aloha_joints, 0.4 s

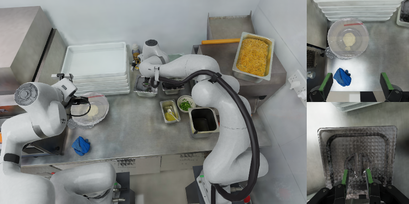R joints 4 44 29 -83 -17 126 -43, 661 24 133, 3 12 -99, 98 -19 0, 36. L joints 6 -62 7 -160 2 126 11, 345 376 395, 47 1 -89, 0 -100 -1, 91. Camera -123 23 1099, 53 -3 -85, -8 -100 -2
[0.104, -1.086, 0.124, -2.798, 0.041, 2.192, 0.199, 1.00, 0.062, 0.770, 0.506, -1.443, -0.305, 2.198, -0.742, 0.40]

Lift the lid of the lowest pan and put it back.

[0.104, -1.086, 0.124, -2.798, 0.041, 2.192, 0.199, 1.00, 0.059, 0.787, 0.508, -1.429, -0.299, 2.207, -0.753, 0.40]
